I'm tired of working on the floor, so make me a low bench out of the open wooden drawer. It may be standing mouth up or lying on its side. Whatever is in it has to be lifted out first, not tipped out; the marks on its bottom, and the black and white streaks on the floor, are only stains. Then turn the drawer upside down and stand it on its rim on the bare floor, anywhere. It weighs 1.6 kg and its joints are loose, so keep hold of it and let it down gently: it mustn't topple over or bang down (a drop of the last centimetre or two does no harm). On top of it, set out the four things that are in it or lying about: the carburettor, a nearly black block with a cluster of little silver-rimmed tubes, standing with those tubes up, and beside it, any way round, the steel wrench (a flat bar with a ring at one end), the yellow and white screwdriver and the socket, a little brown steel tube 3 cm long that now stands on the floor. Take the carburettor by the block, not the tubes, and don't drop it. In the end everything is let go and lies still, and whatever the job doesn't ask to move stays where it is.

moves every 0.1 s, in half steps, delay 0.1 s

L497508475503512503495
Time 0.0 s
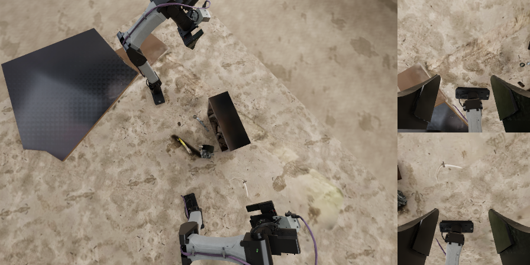C578 R565691205544588516533501406087 L492689416545588518535501406087

L495516450506522507495
L490522424510534508500
L486514419516540504500
L485500446516530498500
L488500452517532496500
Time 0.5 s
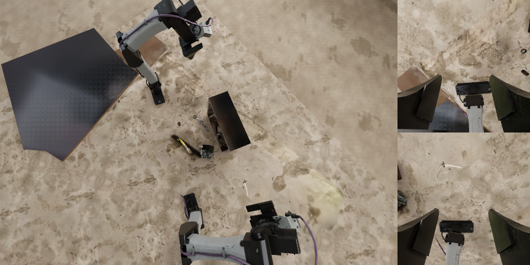C578 R565691205544588516533501406087 L491695403541591510517503402082

L490506446518536499500
L490514431519546501500
L490514429520548499500
L489512437520546498500
L490512440519546495500
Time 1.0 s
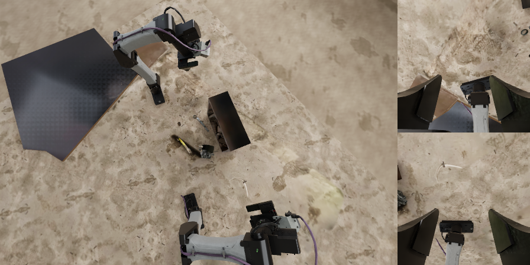C578 R565691205544588516533501406087 L489699388540591505489511401082

L492510440519546495500
L492510440518546494500
L494512441518546492500
L494514441518546492500
L497514440519546491500
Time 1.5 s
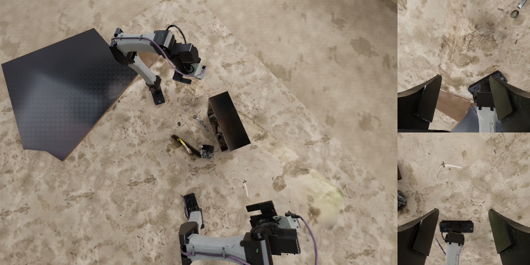C578 R565691205544588516533501406087 L486704372539592500457519412082

L500512437517546490500
L501514434518546488500
L502516432518546488500
L506520429520544489500
L508524428520542489500
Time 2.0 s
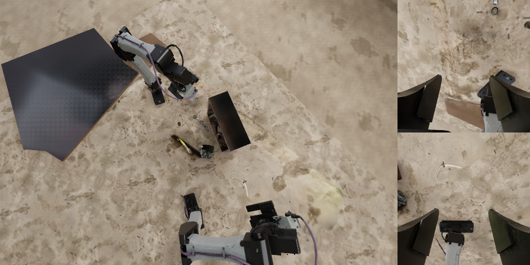C578 R565691205544588516533501406087 L484708356541591495431527433082

L512518449517530490500
L513520447515528489500
L514518441516530487500
L513522438515530489500
L512526434516528487500
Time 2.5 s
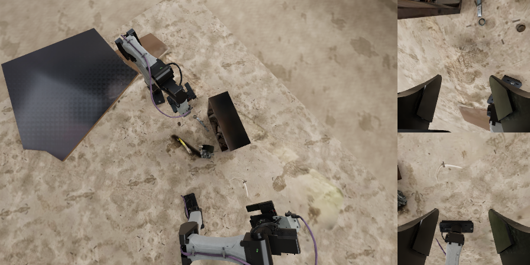C578 R565691205544588516533501406087 L484713342543590493419535453082

L515526433517526485500
L514528424517528485500
L515518448513520488500
L519516449512516486500
L520512441511518483500
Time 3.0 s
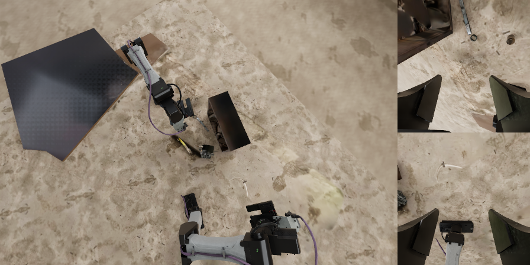C578 R565691205544588516533501406087 L484720329544589494414541471082

L519518421514522482500
L518510436511516485500
L525504435507514483500
L526500431508512482500
L528508416510516480500
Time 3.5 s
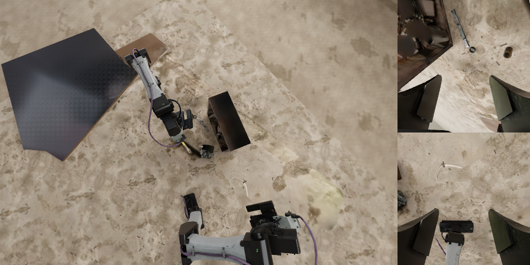C578 R565691205544588516533501406087 L485727318548588496413546483082

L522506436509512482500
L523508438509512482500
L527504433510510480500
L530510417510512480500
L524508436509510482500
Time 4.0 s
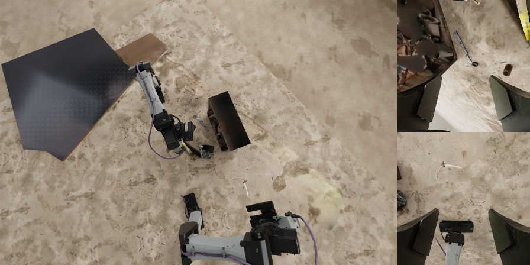C578 R565691205544588516533501406087 L488733304553585498415553493082

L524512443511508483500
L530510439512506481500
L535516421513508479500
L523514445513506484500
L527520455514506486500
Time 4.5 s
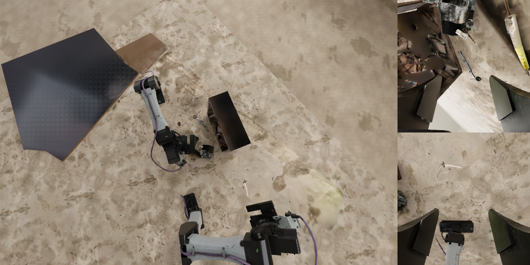C578 R565691205544588516533501406087 L491739290558581500419558499082

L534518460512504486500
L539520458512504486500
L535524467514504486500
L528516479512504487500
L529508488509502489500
